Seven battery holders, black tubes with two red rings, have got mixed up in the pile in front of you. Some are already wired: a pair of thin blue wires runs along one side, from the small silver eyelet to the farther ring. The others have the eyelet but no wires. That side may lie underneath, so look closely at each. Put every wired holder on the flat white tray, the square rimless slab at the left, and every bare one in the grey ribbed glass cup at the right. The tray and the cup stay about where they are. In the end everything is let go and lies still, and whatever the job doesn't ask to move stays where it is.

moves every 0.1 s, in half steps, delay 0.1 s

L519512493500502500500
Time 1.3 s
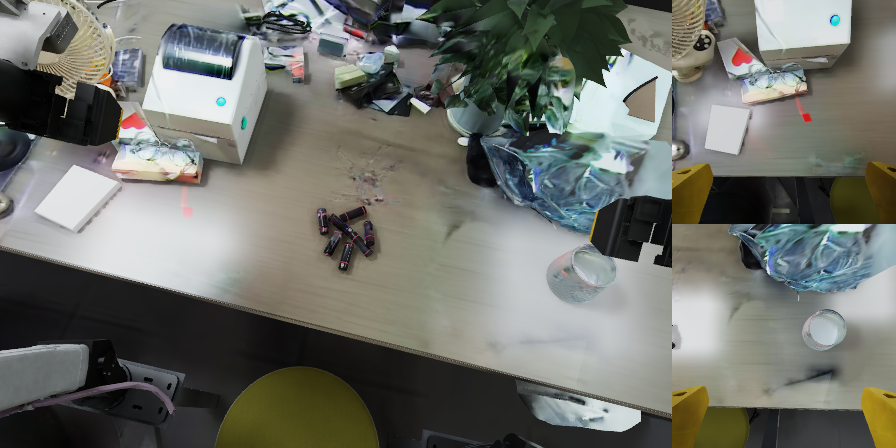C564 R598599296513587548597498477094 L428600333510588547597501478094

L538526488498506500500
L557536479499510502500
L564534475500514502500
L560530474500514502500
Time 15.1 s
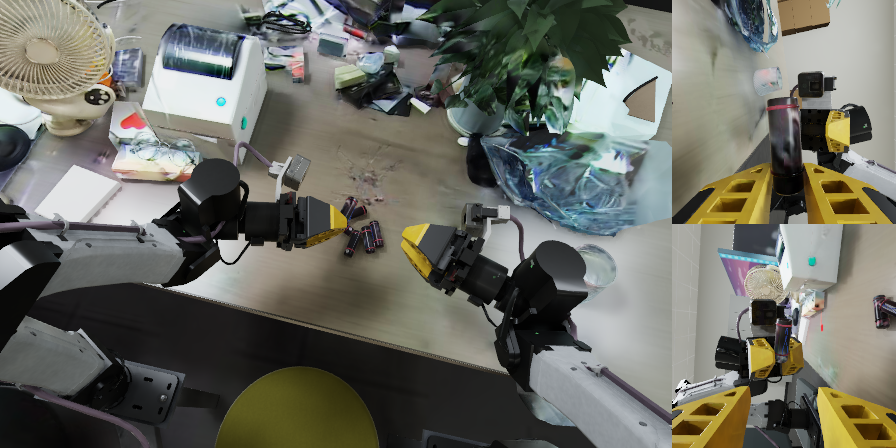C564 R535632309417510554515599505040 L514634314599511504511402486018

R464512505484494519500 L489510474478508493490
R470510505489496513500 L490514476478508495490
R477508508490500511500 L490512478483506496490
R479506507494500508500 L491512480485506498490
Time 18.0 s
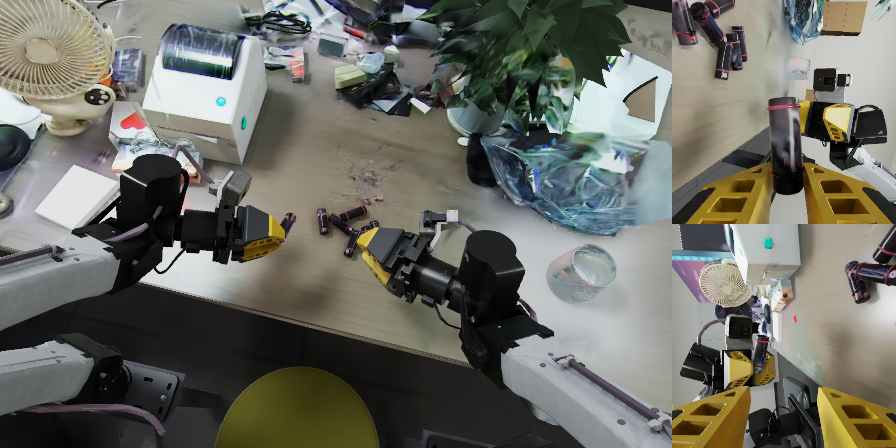C564 R522641309421531553527595486040 L491641311596526503526404508017

R502494510513514464500 L434462525556508519490
R502496508512514466500 L439466528554508519490
R504496509511514464500 L436466531557510521490
R504496509511514462500 L430472532555510523490
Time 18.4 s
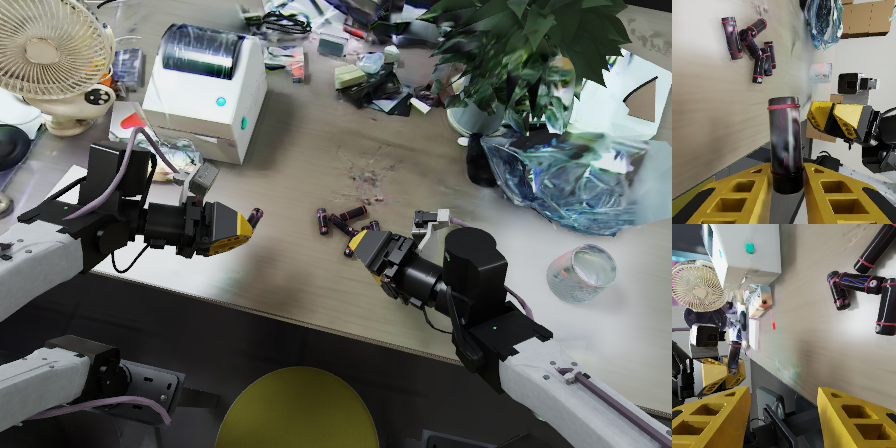C564 R520643309431545557545588485040 L477641312591541508541409498017

R504494509512514466500 L435474535555510523490
R506492509512514466500 L431480538554510527490
R506496509509514463500 L425488538548508533490
R506496509508514465500 L428494535543508532490
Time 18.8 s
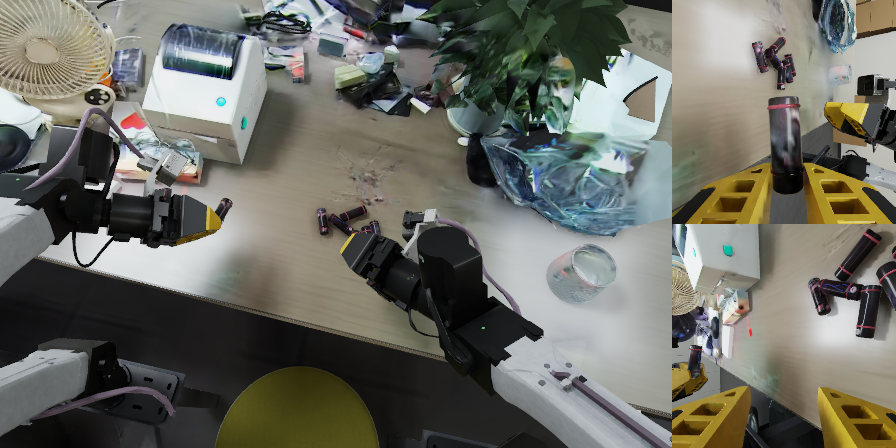C564 R518645308443556560560578483040 L464639315585550514552416486017

R507496511510514465500 L425496538542508535490
R509506510505516464500 L421498537539508538504
R510512508503516464500 L424498536534508535500
R510512508503516464500 L422498534532508537490
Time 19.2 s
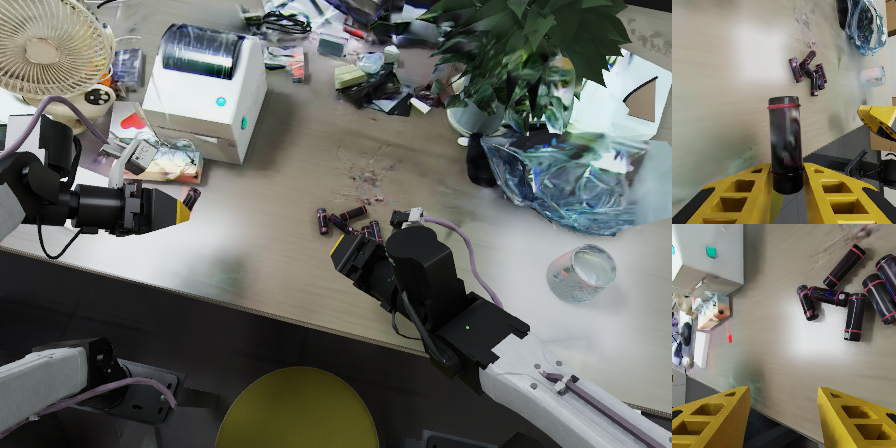C564 R517645308456564563572567481040 L452640319576561522565428475017

R510510508505516462500 L416498536530508538490
R510508508505514464500 L422498532526506537504
R513508509505516464504 L420498533526506537500
R513510509505516462500 L418500533524506539490
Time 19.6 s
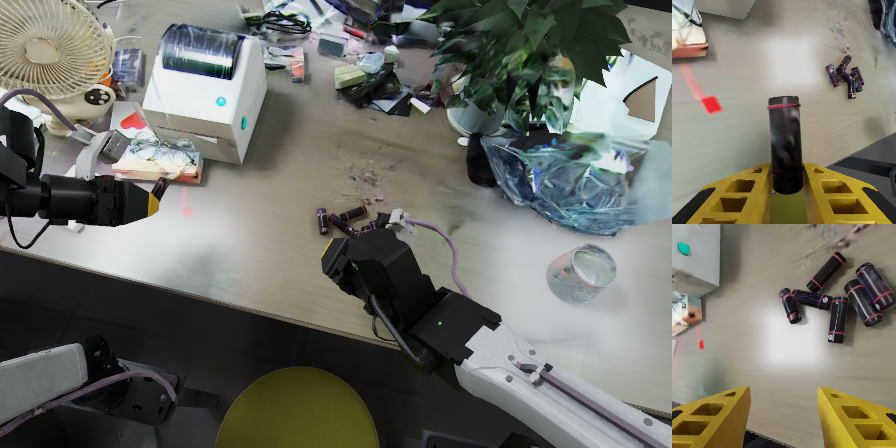C564 R516648308472571565582553478041 L439640324565569530576443468017

R512508507503516464500 L422498532522506536490
R512508507503516464500 L420498535520506536504
R512508507505518464500 L417498538520504538500
R511506510506518467500 L421496537520504536490
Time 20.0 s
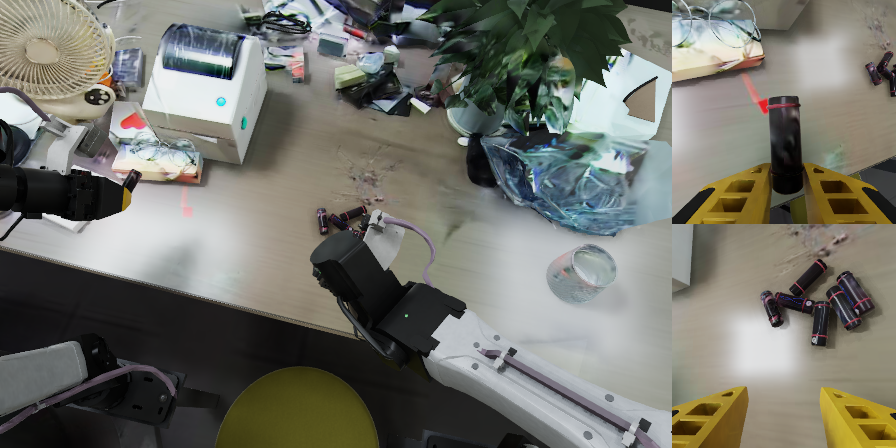C564 R515650308489575565590536474043 L427642328553576537584459465017

R513506509506518467500 L419496539520504538490
R515506509506518466500 L416496542518504539504
R512504507506516467500 L421496539516504537500
R512506507506518467500 L419502539516502537490
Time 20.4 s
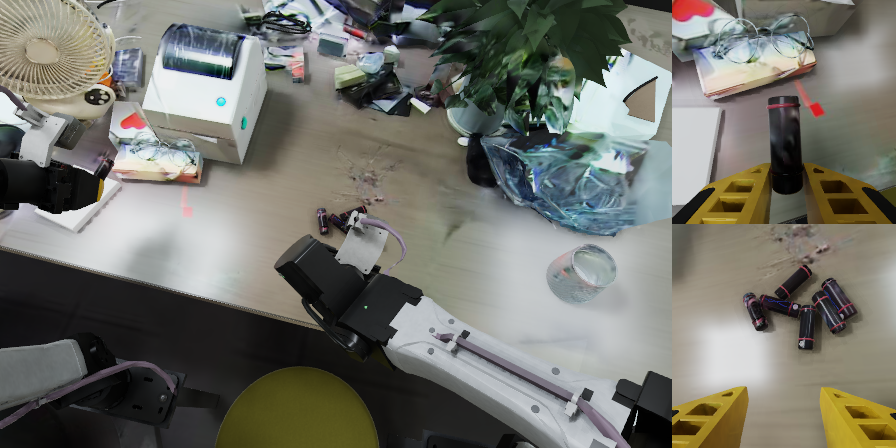C564 R515653308506576565593519469043 L415642333539580545590478462017

R513504509506518467500 L421506539516502537490
R511504510509516469500 L424508536513502534504
R513500509509512479500 L450506521506502523500
R515502509508510483500 L463516516505502519490
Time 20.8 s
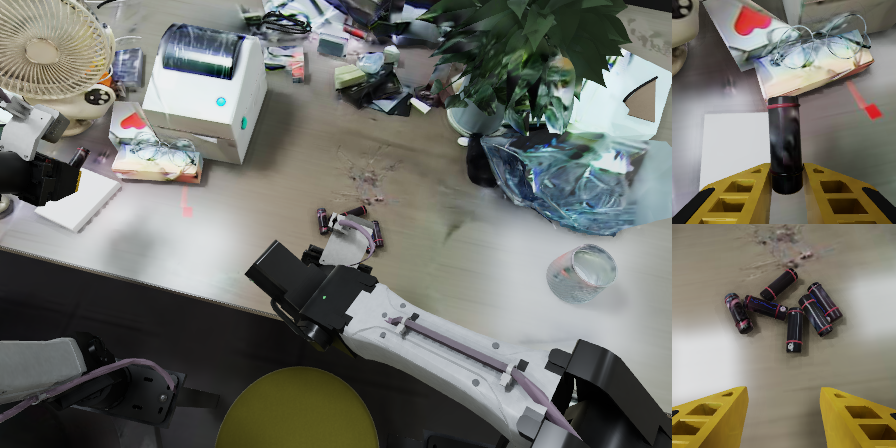C564 R514655309522573564593503465043 L404644339525582552592496462017

R515504509507510486500 L471520516504502517490
R513508509505508486500 L476530510501502512504
R514510505503508487500 L482538501496502509500
R514506505503506487500 L484534502498502507490
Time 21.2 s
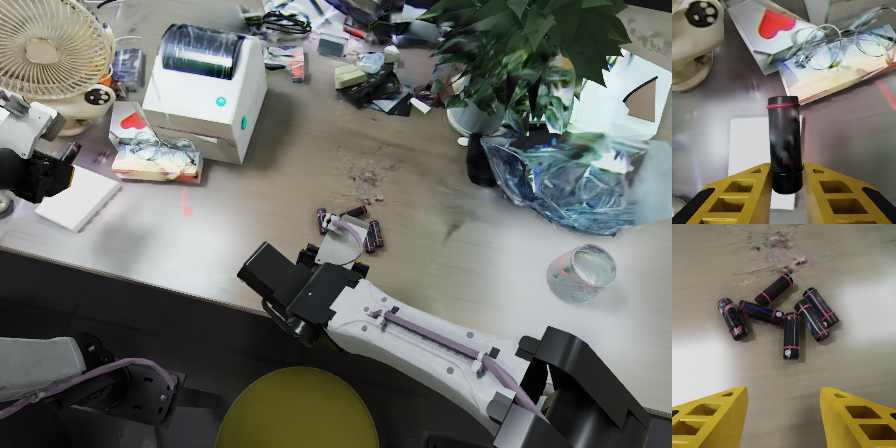C564 R515657310528571565592499462043 L399646342518581556592506462017

R512504505503506489500 L486528502498502507490
R511504503503504489500 L488526501498502507504
R511506503503504489500 L489526499498500507500
R513506503503504489500 L489526499497500505490
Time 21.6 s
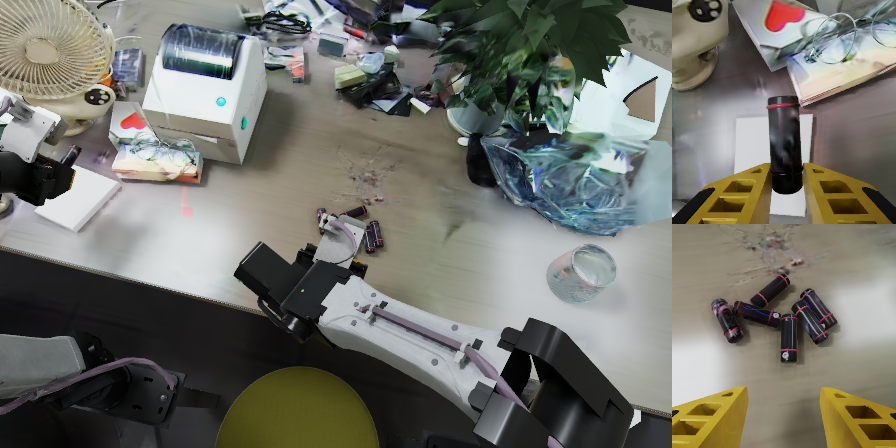C564 R515658311531570565592496461043 L398648343516581557592509462017

R513504501502504491500 L491524498495500505490
R513500501502504493500 L493518498495500503504
R511498501502504493500 L495514497
R511498501502504493500 L497512497496502501490
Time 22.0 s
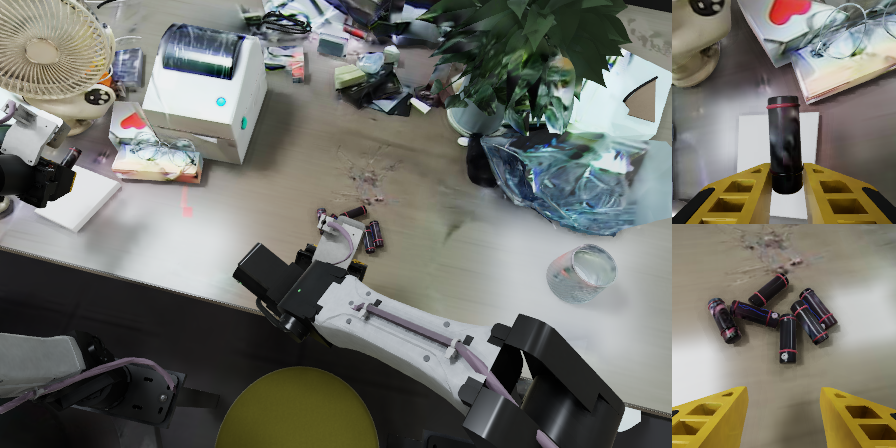C564 R515659311533569565591494460043 L397650344514581557592511462017

R510498499502504493500 L497512497
R510498499502502493500 L497512497496502501504
R506498500 L498508499
R506498500 L498506499498500500490
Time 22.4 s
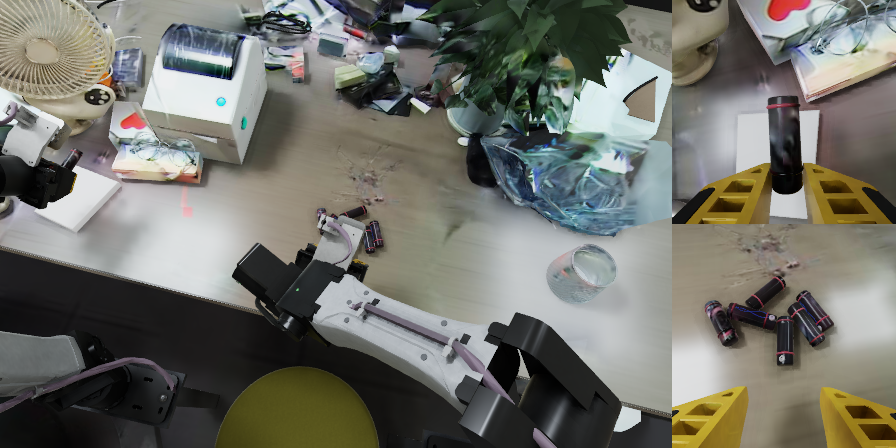C564 R515659311534568565591493459043 L396652343514581556592511462017

R504500499
L500500498500500500504
hold
L500500500500500500490
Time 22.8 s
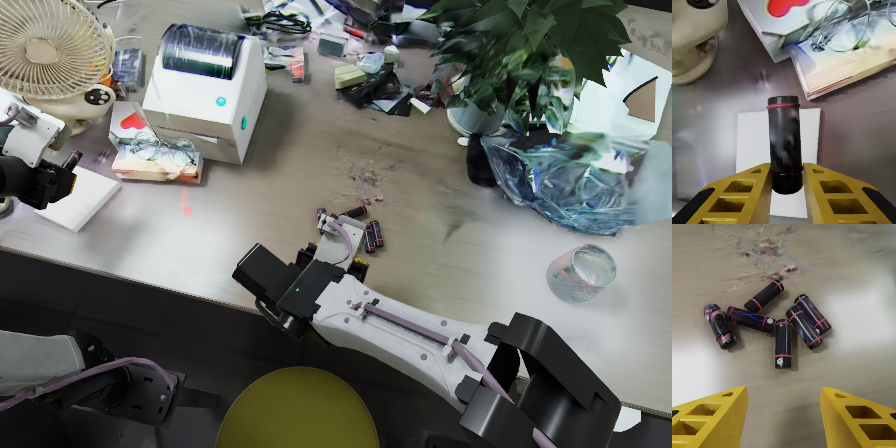C564 R516658311535567565591492459043 L396652343513582556592511462017

R507518519500500508500 L500510502498500499490
R514534538500500516500 L500522502495500497504
R523548544496498517500 L501534504491500498500
R541558539490496511500 L503542505489500499490
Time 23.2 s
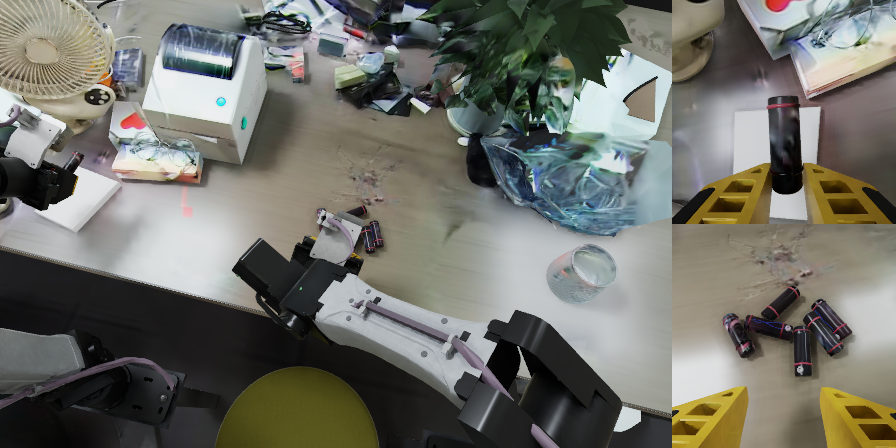C564 R513659314530566569591501459043 L396653343514582555592510461017

R532550519486494503500 L506546507487500497490
R521544501484492496500 L505546505487500497504
R513536493486494495500 L508536506489502497500
R513536493489496497500 L508528508493502498490
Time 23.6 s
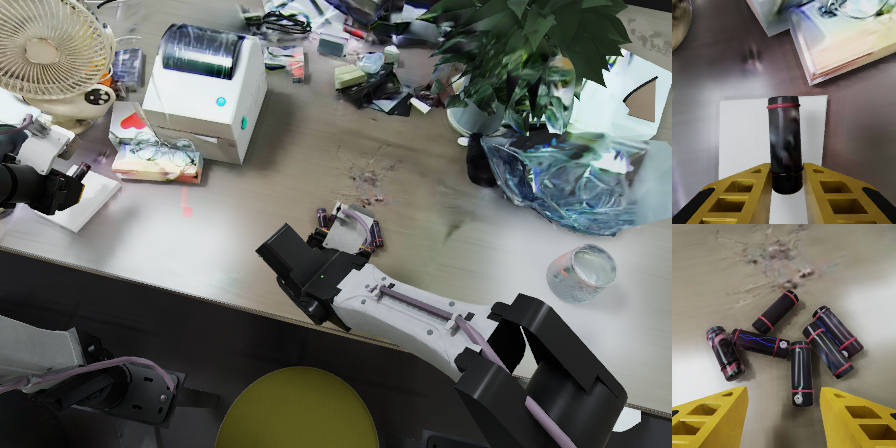C564 R517664320527568568591505459043 L395662343515586548592505462017

R513536495491498496500 L509522510495502497490
R513532495491498496500 L509512510498502499504
R515532494491498496500 L509510510
R513530495491498498500 L509510510500502498490
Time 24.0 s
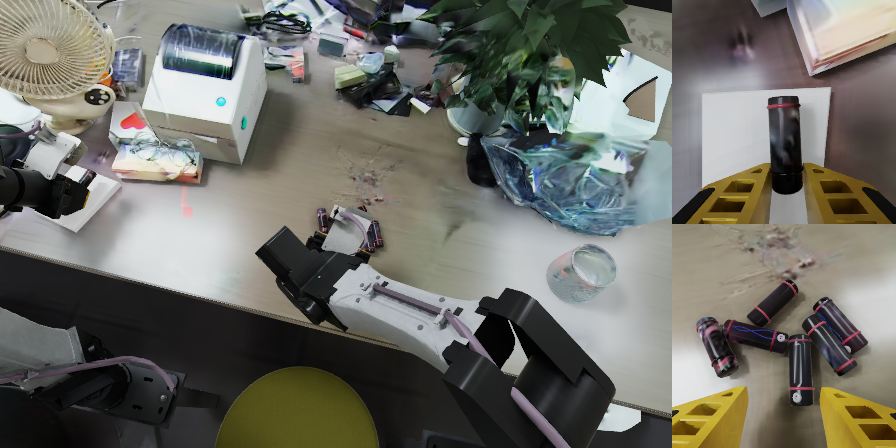C564 R517667320528569566591502459043 L395666343516588545592503462017

R513532495491498498500 L511514510
R513534495491498498500 L512516507495502497504
R515536494491498496500 L512516505
R515532492491498496500 L512512505497502497490
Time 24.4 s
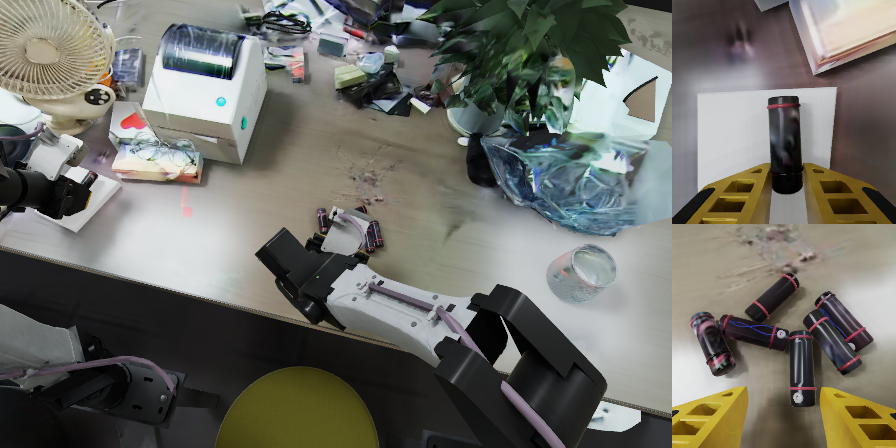C564 R517669320528570566591501459043 L395668343517588544592502461017

R515526492491498498500 L510504508
R515520494494498500500 L510500508500502498504
R515518494494498500500 L508498508
R515518494494498500500 L508496508502502500490
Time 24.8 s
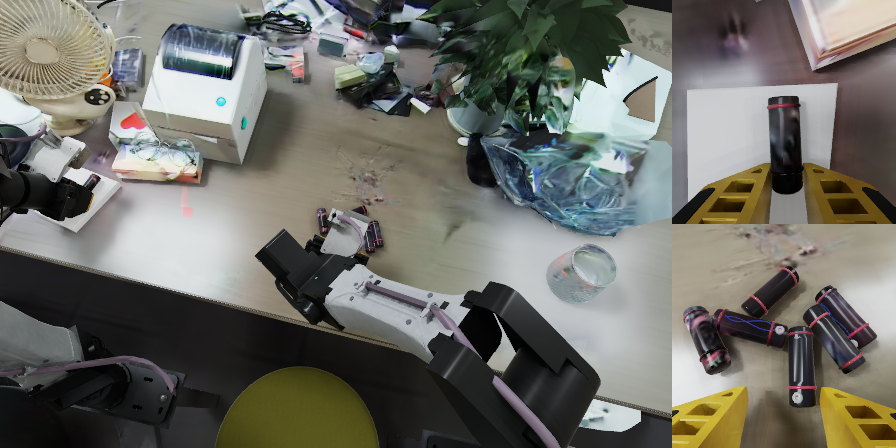C564 R517670320529570565591500459043 L395670343518589542592500461017

R513516495494498500500 L509496510
R512512497494500500500 L508496508502500500504
R506506500 L506496507
R504502499 L501496506502500500490
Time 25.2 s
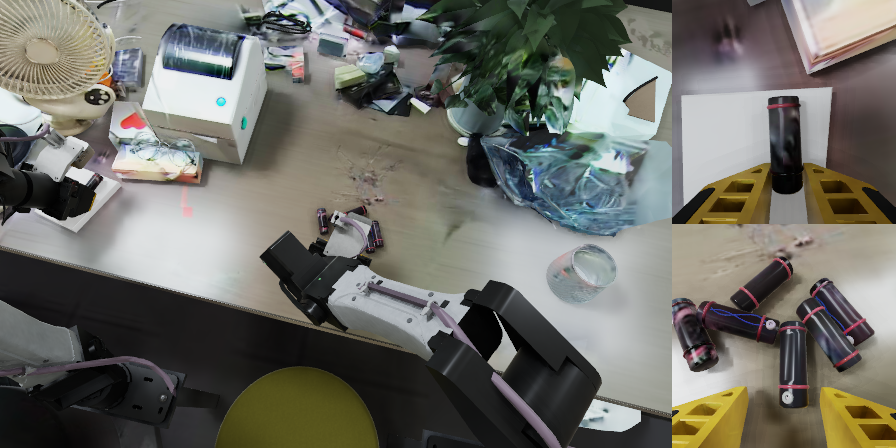C564 R518672319529571564592499460043 L396670344518589542592500460017

L501498504
L500498502500500500504
hold
L499498502500500500490
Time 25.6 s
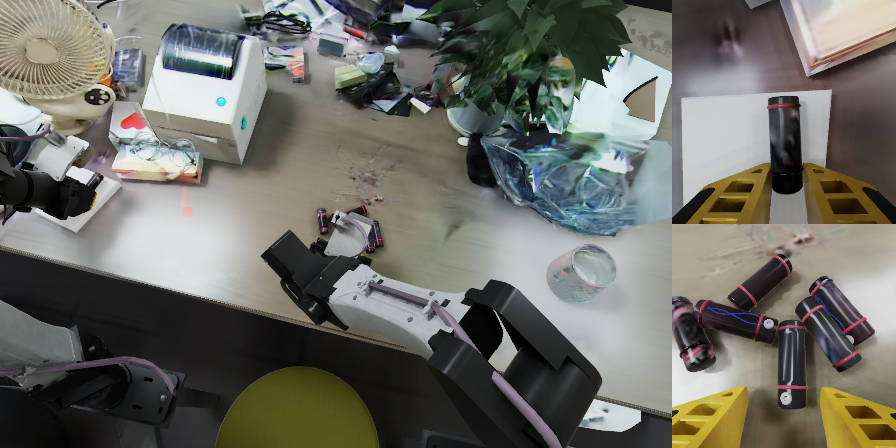C564 R519673319529572563592499460043 L396670344518589543592500460017

L499498502
L499498502500500500504
hold
L499498502500500500490
